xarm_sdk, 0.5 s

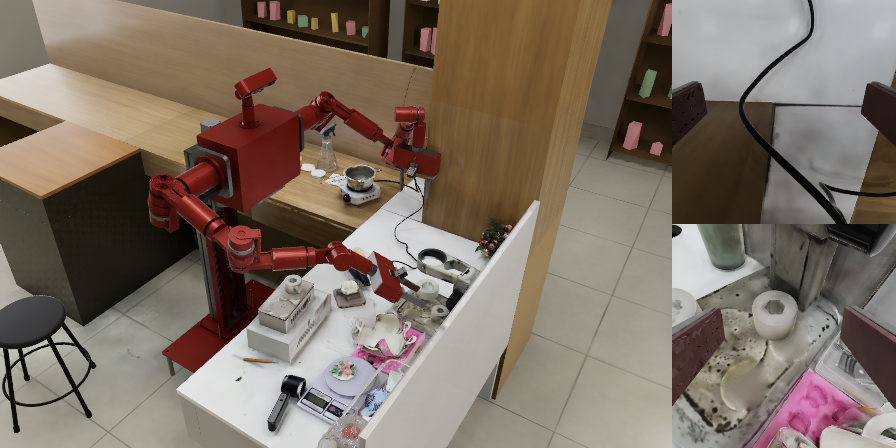R 665 -52 127, 65 49 -59, 64 -76 8, 69. L 401 409 166, 0 -2 -100, -100 -3 0, 94. Camera 1216 -1296 1299, -46 68 -56, 83 56 0
right.set_servo_cartesian([664.9, -52.0, 127.1, 172.3, -53.7, 46.4])
right.set_gripper_position(628)
left.set_servo_cartesian([400.9, 409.1, 165.7, -179.8, -0.9, -88.3])
left.set_gripper_position(848)

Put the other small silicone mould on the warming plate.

right.set_servo_cartesian([670.4, -37.3, 89.8, 179.8, -54.4, 35.0])
right.set_gripper_position(634)
